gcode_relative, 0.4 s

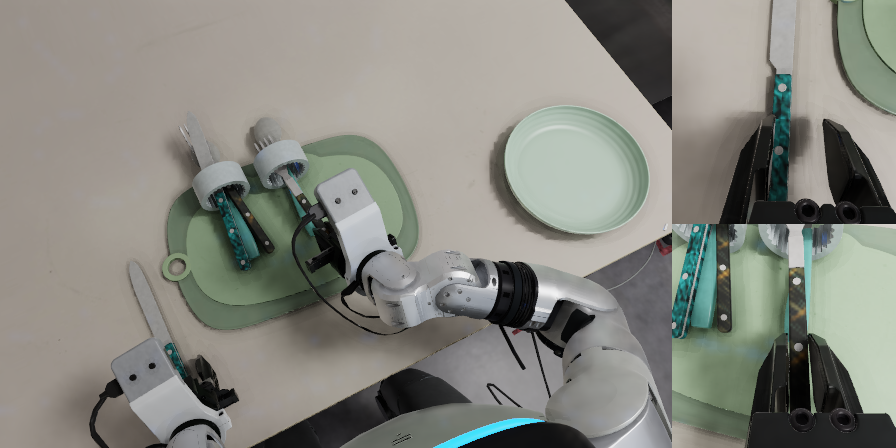R 312 -37 49, 76 20 -61, 18 -98 -9, 12. L 221 176 21, 71 5 -71, 9 -100 3, 30. Camera 86 39 675, 34 -14 -93, -38 -92 0

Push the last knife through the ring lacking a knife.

T1 G91 G1 X41.0 Y9.0 Z1.0 A-2.6 B-1.7 C-2.7 S0.0
T2 G91 G1 X0.3 Y-0.7 Z-0.2 A-0.3 B0.0 C0.2 S0.0
